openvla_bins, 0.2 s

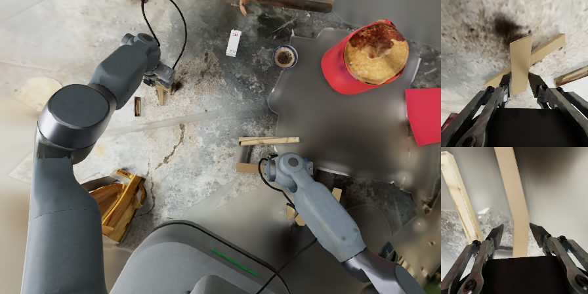R 188 78 989, -1 5 100, 0 100 -5, 58. L -251 -262 996, -12 -1 99, -50 87 -5, 33. Camera 1011, 0 -5 -100

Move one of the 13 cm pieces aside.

127 128 128 128 127 128 158 128 128 128 128 127 128 0
